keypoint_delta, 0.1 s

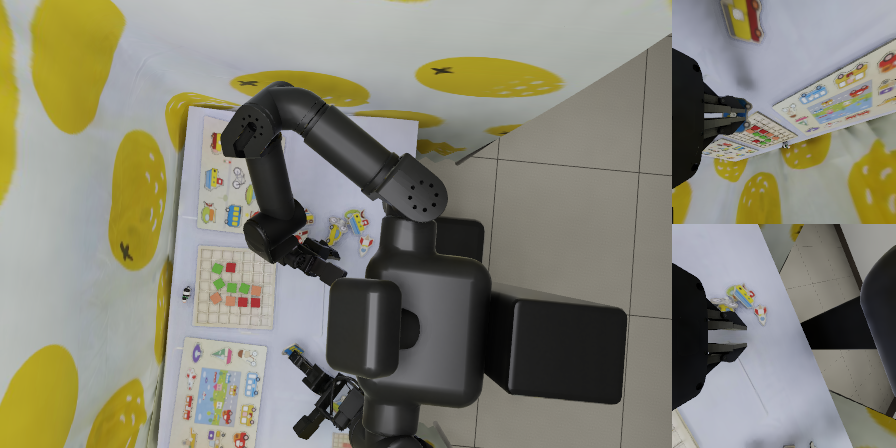R -8 1362 -29, 48 87 -12, -46 13 -88, 21. L -98 1383 -279, -64 63 44, -45 -78 45, 7. Camera 1473, 0 100 5, 100 0 0

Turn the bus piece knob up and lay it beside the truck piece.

R522504510484507514493507520 L500497504510520489505507492
